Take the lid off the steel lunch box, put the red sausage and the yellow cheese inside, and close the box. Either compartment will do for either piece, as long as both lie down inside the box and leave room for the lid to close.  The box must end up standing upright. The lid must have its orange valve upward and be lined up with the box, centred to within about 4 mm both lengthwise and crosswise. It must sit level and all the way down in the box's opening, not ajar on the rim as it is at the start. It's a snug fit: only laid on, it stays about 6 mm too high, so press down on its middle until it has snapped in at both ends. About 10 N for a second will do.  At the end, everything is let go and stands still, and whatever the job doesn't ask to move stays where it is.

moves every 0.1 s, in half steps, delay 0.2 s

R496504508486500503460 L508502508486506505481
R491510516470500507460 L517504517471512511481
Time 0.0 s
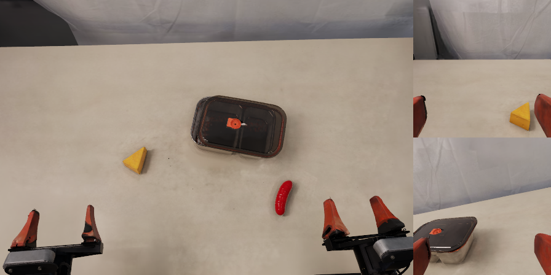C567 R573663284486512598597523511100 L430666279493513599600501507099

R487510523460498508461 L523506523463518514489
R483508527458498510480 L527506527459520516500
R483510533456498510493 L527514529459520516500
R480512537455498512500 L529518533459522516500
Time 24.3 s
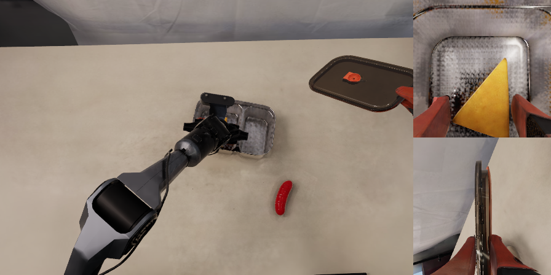C567 R606657341454551573535586462014 L508711341508590542599500483056

L502510496
L500510496
L500508498
L500508498
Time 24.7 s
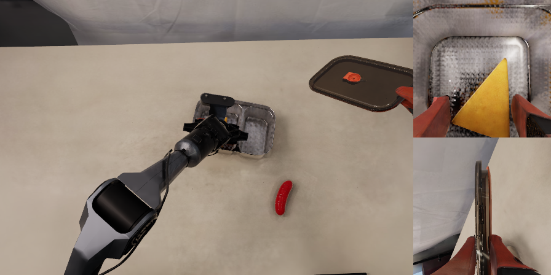C567 R606657341454551573535586462014 L508711341508590542599499483056

L500508498
L502508498
L502508496
L502508496
L500508498
L500508498
L500508498
L502508496
L502508496
L502508498
L500462498
L500416498
L517388477504506502500
L536376458510510498500
L549422438512510497500
L557468426510510498500
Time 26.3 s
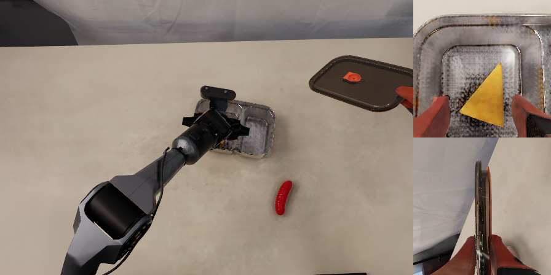C567 R606657341454551573535586462014 L510697340509589545598500481056

L555502424508508500500
L540508448506506500500
L542506452508506498500
L548504446510508498500
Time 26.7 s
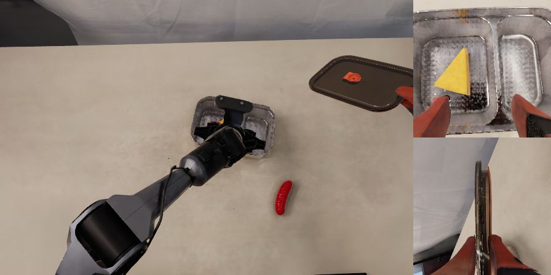C567 R606657341454551573535586462014 L518694330511587548597500477056

L553504436510508498500
L544502450508506498500
L544502448508506498500
L549504444510506496500
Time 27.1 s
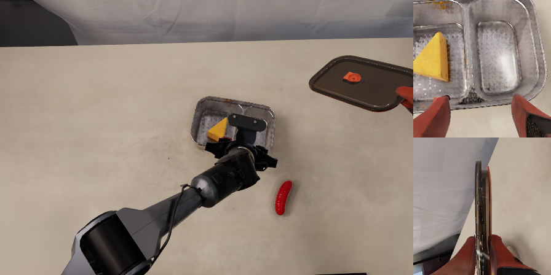C567 R606657341454551573535586462014 L526695320514585551596500473056

L551506436510506496500
L542504450508506498500
L544504448508506498500
L547506444510506498500
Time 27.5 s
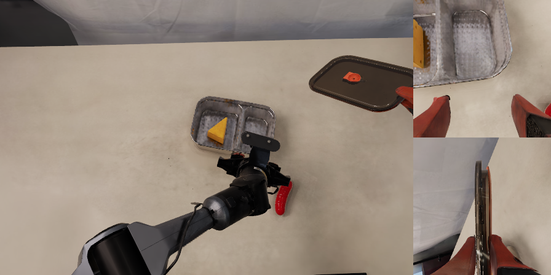C567 R606657341454551573535586462014 L533696311517582555596500470056

L547512440510506498500
L538514448508506502500
L530518455506504504500
L524520463506502504500
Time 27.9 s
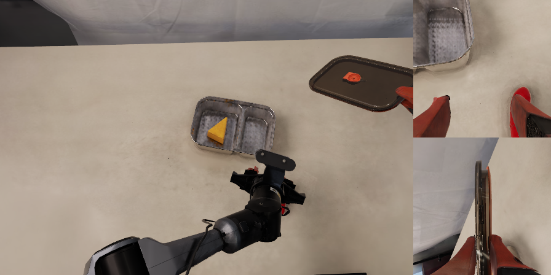C567 R606657341454551573535586462014 L541696302522578558594498467056

L521516469506502504500
L519512473506502504500
L515510479506500504500
L513508485506500504500
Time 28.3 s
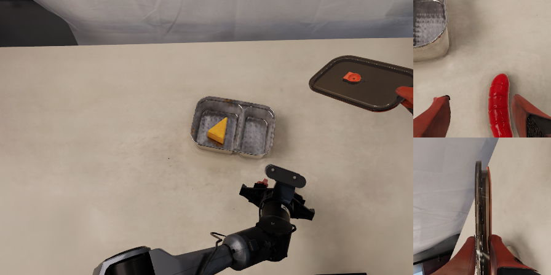C567 R606657341454551573535586462014 L545697297524577559593498464056

L509508486504500504500
L509506488504500504500
L509506488504500504500
L509506486506500504500
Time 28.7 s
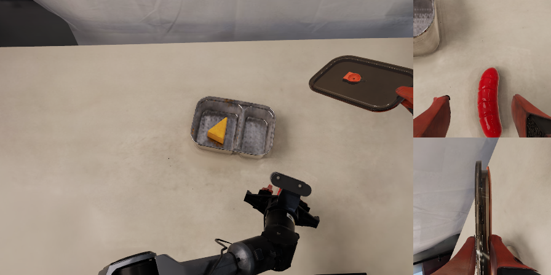C567 R606657341454551573535586462014 L547698294525576560593498463056

L506508490504498504500
L502506496504498504500
L498506500504498506500
L496504502504498506500
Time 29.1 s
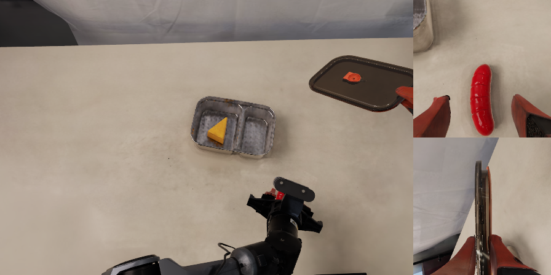C567 R606657341454551573535586462014 L549698292526576560593498463056

L496504502504498506500
L498504502
L498504502
L498506500
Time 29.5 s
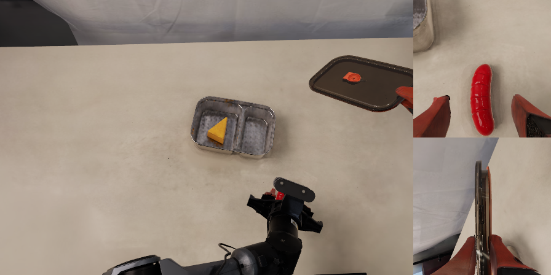C567 R606657341454551573535586462014 L549698292525576560593498463056

L498506500
L498506500
L498506502
L498506502
L498504502
L498504502
L502532510504498504500
L503562520504498506500
L505564520504498506500
L509570522504500504494
L513572529504500502494
L513558527
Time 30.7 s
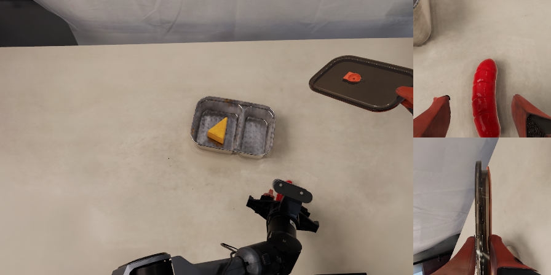C567 R606657341454551573535586462014 L548707294523576561593502464055

L507536518502500500488
L506514510502500500494
L506502506502500500488
L504502504502500502488
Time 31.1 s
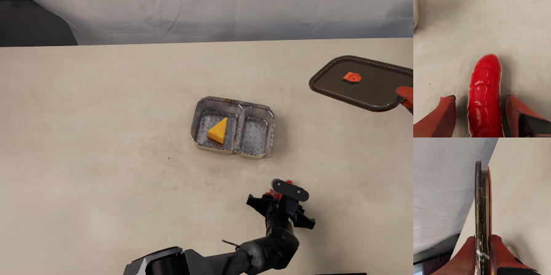C567 R606657341454551573535586462014 L550715296523576561593501463044

L502504504502500502488
L500506504502498502488
L500506504502498502488
L500506504502500502488
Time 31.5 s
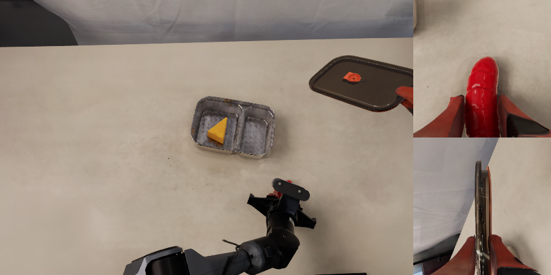C567 R606657341454551573535586462014 L550714297524575561593501463028

L500506504502500502488
L500506504502500502494
L500506504502498502494
L498464504500496504494
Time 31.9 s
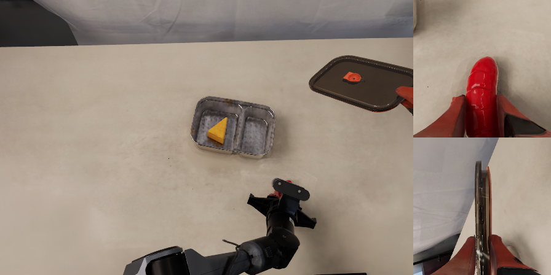C567 R606657341454551573535586462014 L550714297524575561593501463027

L498420504498494504504
L489388520496492506500
L482370535494488504500
L471396559494488504500
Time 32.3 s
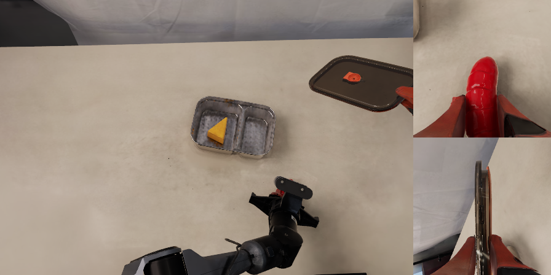C567 R606657341454551573535586462014 L551709297523576561593501464027

L463430568494488506500
L463458570494490506500
L463476572494490506500
L465486575494492506500
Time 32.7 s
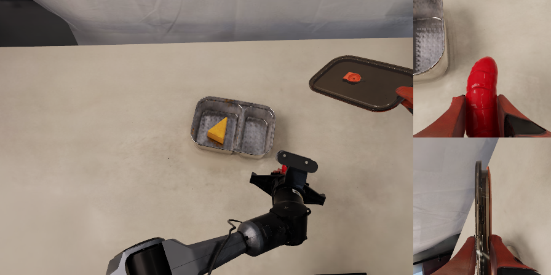C567 R606657341454551573535586462014 L548694306519578560595500470027

L465498575494492506500
L465508575492492506500
L465510575492492506500
L467508569492494506500
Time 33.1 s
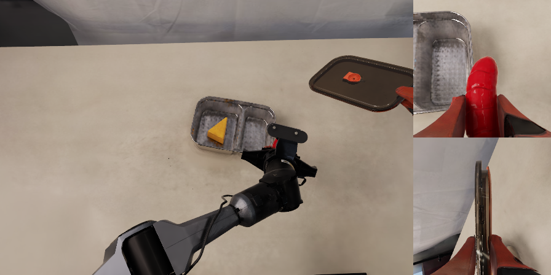C567 R606657341454551573535586462014 L542690321515579559597500475027

L476508547494496506500
L480506537494496506500
L485506531494496504500
L487506529494498504500
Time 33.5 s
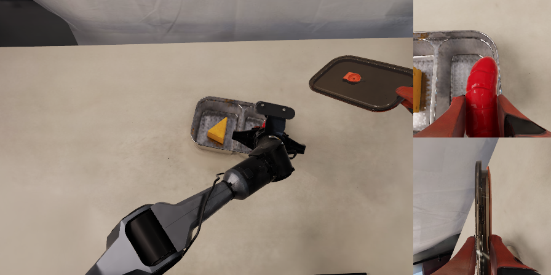C567 R606657341454551573535586462014 L538691332511581558598501479027

L487506527494498504500
L487506523496498504500
L489506516496498504500
L491506514
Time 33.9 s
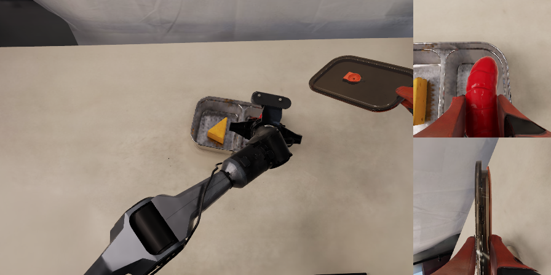C567 R606657341454551573535586462014 L536691336510582557598501480027

L491506512
L491506512496498502500
L491506512496498502500
L494504506
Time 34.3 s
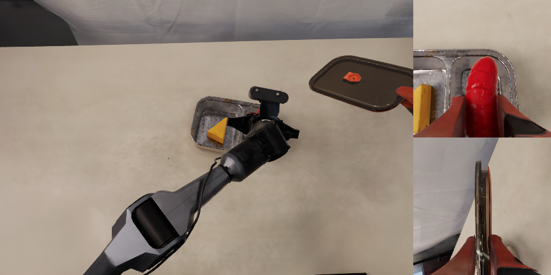C567 R606657341454551573535586462014 L535691340509582556598502481027

L496504500
L498504496
L498504496
L498504496
